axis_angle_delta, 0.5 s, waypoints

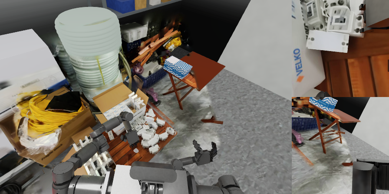R 364 -429 206, 93 0 -37, 12 95 30, 124, tips -60 -28 152, -103 -170 146, -79 -190 142, -6 -90 64. L 407 201 83, 41 60 -69, -19 -68 -71, 110, tips -61 56 144, -86 178 129, -66 207 125, -11 105 33. Camera -44 32 1254, 64 2 -77, 7 -100 3

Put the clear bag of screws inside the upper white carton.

right position: 0.0 0.0 0.0; rotation: -0.52 -0.10 0.85 0.1
left position: 0.0 0.0 -0.5; rotation: -0.86 -0.06 -0.50 0.2; gripper: 11.2; thumb: 0.0 0.0 0.0; index: 0.0 -0.1 0.0; middle: 0.0 0.0 0.0; ring: 0.0 0.0 0.0
